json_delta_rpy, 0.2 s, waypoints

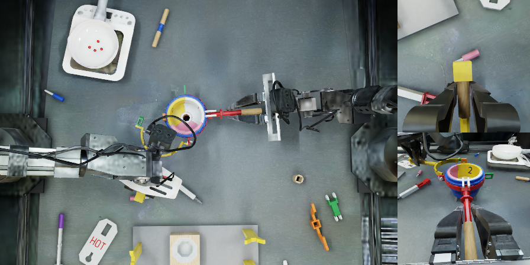R 97 -72 62, -7 97 -25, 100 8 0, 11. L -75 131 62, -23 12 -97, 38 93 2, 12. Camera 0 7 849, 7 0 -100, 0 -100 0

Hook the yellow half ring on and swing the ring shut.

{"right": {"rotation": {"roll": 0.0, "pitch": 0.1, "yaw": 0.0}, "grip": 0.00}, "left": {"position": {"x": 30.4, "y": 21.7, "z": 1.1}, "rotation": {"roll": -0.1, "pitch": 0.1, "yaw": -12.9}, "grip": 0.00}}
